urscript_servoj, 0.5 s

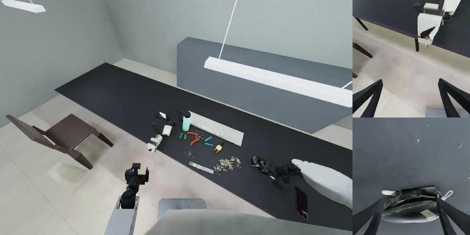R joints 24 -74 20 91 52 29 37, 303 -565 93, 1 2 -100, 63 78 2, 81. L joints -42 7 5 -115 1 23 0, 328 299 136, 78 7 -62, -1 -99 -13, 89. Torso joints -41. Base. Camera 158 61 916, 60 0 -80, 0 -100 0
servoj([0.4157, -1.2932, 0.3468, 1.5896, 0.9158, 0.5143, 0.6526]) # right
rq_move(26) # right
servoj([-0.7341, 0.1280, 0.0843, -2.0125, 0.0212, 0.3945, -0.0030]) # left
rq_move(2) # left
set_torso([-0.041])
set_base([0.000, 0.000, 0.0000])

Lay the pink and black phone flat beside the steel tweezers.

servoj([0.5871, -1.4375, 0.3383, 1.5454, 0.9452, 0.4903, 0.4223]) # right
rq_move(22) # right
set_base([0.000, 0.000, -0.0004])
